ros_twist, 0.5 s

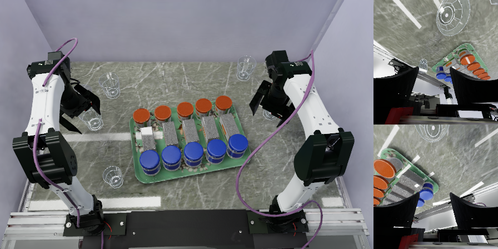R 321 -281 175, 19 -14 -97, -56 -83 1, 86. L 304 338 183, 9 1 -100, 79 -61 7, 86. Camera -180 23 962, 51 -2 -86, -2 -100 2

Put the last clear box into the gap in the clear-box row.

right_twist: {linear: {x: 0.001, y: -0.001, z: 0.000}, angular: {x: 0.00, y: 0.00, z: 0.00}}
right_gripper: {position: 0.086}
left_twist: {linear: {x: 0.000, y: 0.000, z: 0.000}, angular: {x: 0.00, y: 0.00, z: 0.00}}
left_gripper: {position: 0.086}
